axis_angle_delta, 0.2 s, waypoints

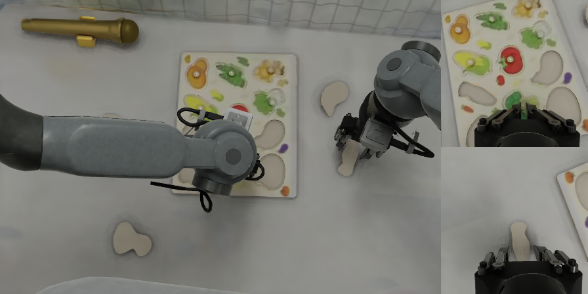R 467 -246 19, -3 5 -100, 29 96 4, 43. L 427 -31 20, 30 -6 -95, -18 -98 0, 11. Camera 105 -37 1086, 31 4 -95, 12 -99 0

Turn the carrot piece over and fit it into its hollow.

right position: -0.1 0.0 -0.1; rotation: 0.94 0.27 0.20 0.1; gripper: 3.7
left position: -0.2 0.1 -0.1; rotation: 0.54 0.76 -0.37 0.3; gripper: 0.8
